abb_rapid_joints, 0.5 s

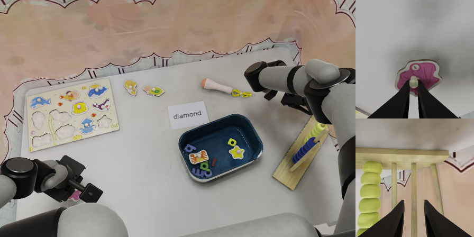R joints -60 20 -99 -44 -6 71 -80, 363 -422 87, -52 -56 -65, 72 -70 3, 24. L joints -45 81 -78 -113 -36 -7 -47, 296 296 60, 1 0 -100, -74 67 0, 10. Camera 19 69 871, 45 -11 -88, -23 -97 0
T_ROB_R: MoveAbsJ [-59.8,19.8,-99.4,-43.7,-5.6,70.7,-80.0], vmax, fine, tool0;
T_ROB_R: g_MoveTo 24.0;
T_ROB_L: MoveAbsJ [-45.4,80.9,-77.7,-112.7,-35.9,-7.0,-47.1], vmax, fine, tool0;
T_ROB_L: g_MoveTo 9.6;

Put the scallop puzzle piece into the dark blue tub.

T_ROB_R: g_MoveTo 24.9;
T_ROB_L: MoveAbsJ [-47.3,77.4,-80.1,-121.3,-34.3,3.6,-53.4], vmax, fine, tool0;
T_ROB_L: g_MoveTo 4.3;
